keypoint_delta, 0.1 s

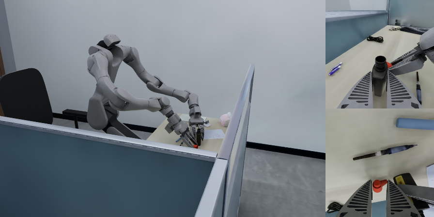R 197 845 1631, 61 76 -21, 48 -14 87, 41. L 236 823 1684, 5 51 -86, -100 0 -6, 39. Camera 869, 0 34 94, 100 0 0

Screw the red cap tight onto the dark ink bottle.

R502497500521495536482506465 L500500500538500502461500497
